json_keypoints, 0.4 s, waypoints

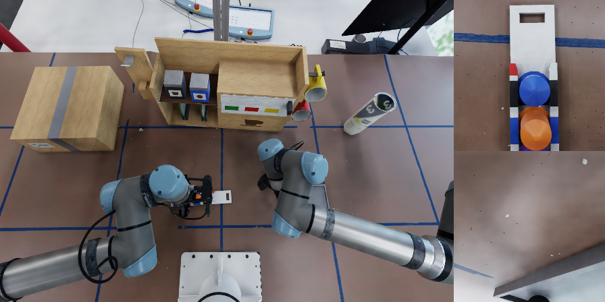R 216 -269 30, -66 -39 -65, 60 -79 -13, 25. L 301 119 17, -1 0 -100, -100 -4 1, 47. Camera 196 -10 811, 34 -2 -94, -2 -100 2
{"right": {"points": [295.4, -223.3, 107.8, 203.0, -251.7, 33.2, 229.8, -287.3, 27.2]}, "left": {"points": [302.0, 119.0, 136.9, 267.6, 117.4, 17.2, 334.7, 120.3, 16.7]}}

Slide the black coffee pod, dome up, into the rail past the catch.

{"right": {"points": [306.1, -210.4, 158.7, 228.9, -242.0, 71.9, 241.8, -256.8, 68.1]}, "left": {"points": [301.5, 118.7, 137.3, 287.7, 118.2, 17.3, 314.3, 119.4, 17.2]}}
